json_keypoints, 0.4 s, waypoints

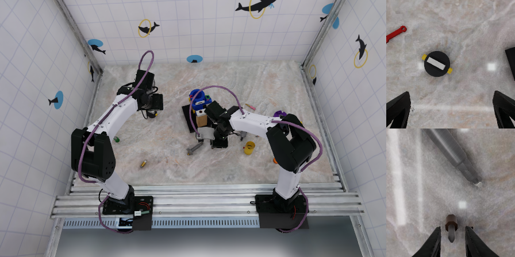R 255 -49 38, 0 26 -97, 100 0 0, 23. L 400 219 151, 50 1 -87, 1 -100 0, 75. Camera -174 2 945, 49 4 -87, 0 -100 -4
{"right": {"points": [254.5, -80.3, 153.5, 233.4, -49.3, 37.5, 276.1, -49.4, 37.6]}, "left": {"points": [340.3, 218.0, 255.4, 400.8, 171.5, 151.2, 399.6, 266.9, 151.7]}}

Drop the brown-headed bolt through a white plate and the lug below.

{"right": {"points": [254.4, -79.9, 153.5, 236.3, -48.6, 37.6, 272.6, -48.7, 37.7]}, "left": {"points": [340.3, 218.0, 255.4, 400.7, 171.7, 151.1, 399.6, 266.6, 151.6]}}
